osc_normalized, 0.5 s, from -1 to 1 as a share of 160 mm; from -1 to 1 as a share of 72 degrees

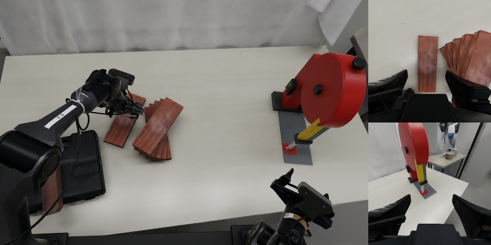R 133 -416 197, 70 -62 -34, -66 -75 0, 100. L 422 100 94, 22 -8 -97, -36 -93 -1, 91. Camera -9 -7 869, 44 -11 -89, -5 -99 10

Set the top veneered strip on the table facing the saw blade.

[0.000, 0.000, 0.000, 0.000, 0.000, 0.000, -1.00, 0.048, -0.035, -0.372, -0.013, 0.025, 0.001, -0.84]
